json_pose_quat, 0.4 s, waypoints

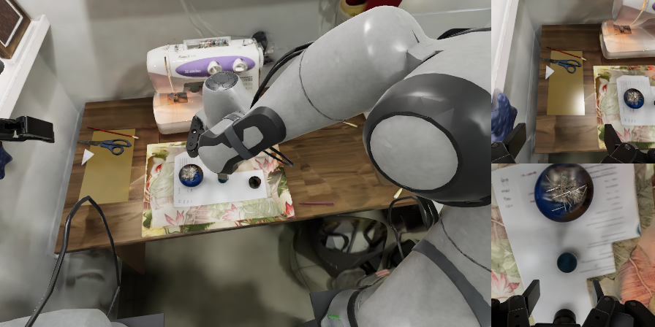R 447 -16 78, 2 0 -100, 98 -22 2, 64. L 352 354 392, 48 -2 -88, -2 -100 1, 88. Camera -18 6 817, 54 -9 -84, -13 -99 3
{"right": {"position": [0.447, -0.016, 0.078], "rotation": [0.008, 0.780, 0.626, 0.008], "gripper": 0.064}, "left": {"position": [0.352, 0.354, 0.392], "rotation": [0.008, 0.969, -0.007, 0.247], "gripper": 0.088}}

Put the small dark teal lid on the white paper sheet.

{"right": {"position": [0.415, -0.064, 0.139], "rotation": [0.001, 0.775, 0.631, -0.003], "gripper": 0.088}}
